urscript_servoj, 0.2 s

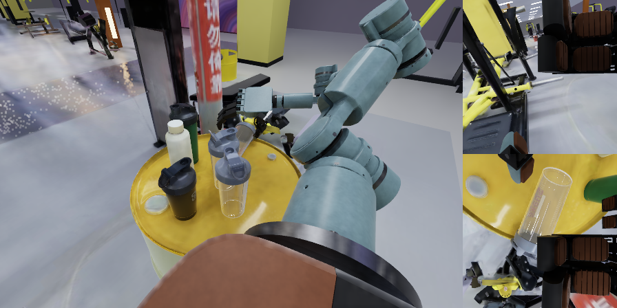R joints -56 -31 16 -84 44 -61 34, 310 -678 125, 9 -27 -96, -99 4 -10, 115, tips -76 -52 121, -111 -181 109, -86 -194 105, -14 -82 62, 5 -92 52. L joints -81 -74 -125 78 -78 -108 -1, 362 367 -179, 83 32 -46, 31 -95 -9, 147, tips -81 47 121, -118 210 87, -92 222 82, -12 82 61, 8 92 53. Torso joints 82. Base. Head -61 38. Camera 25 -52 532, 38 -70 -60, -88 -47 0
servoj([-0.9825, -0.5332, 0.2745, -1.4687, 0.7614, -1.0728, 0.6010]) # right
rq_move(53) # right
set_thumb([-0.076, -0.052, 0.121]) # right
set_index([-0.111, -0.181, 0.109]) # right
set_middle([-0.086, -0.194, 0.105]) # right
set_ring([-0.014, -0.082, 0.062]) # right
set_little([0.005, -0.092, 0.052]) # right
servoj([-1.4083, -1.2833, -2.1787, 1.3572, -1.3634, -1.8809, -0.0163]) # left
rq_move(0) # left
set_thumb([-0.081, 0.047, 0.121]) # left
set_index([-0.118, 0.210, 0.087]) # left
set_middle([-0.092, 0.222, 0.082]) # left
set_ring([-0.012, 0.082, 0.061]) # left
set_little([0.008, 0.092, 0.053]) # left
set_torso([0.082])
set_base([0.000, 0.000, 0.0000])
set_head([-1.0731, 0.6552])

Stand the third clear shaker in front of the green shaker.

servoj([-0.9854, -0.5046, 0.2669, -1.4373, 0.7540, -1.0785, 0.4379]) # right
rq_move(49) # right
set_index([-0.111, -0.181, 0.110]) # right
set_middle([-0.086, -0.193, 0.106]) # right
set_ring([-0.014, -0.081, 0.062]) # right
set_ring([-0.012, 0.083, 0.061]) # left
set_base([0.000, 0.000, -0.0004])
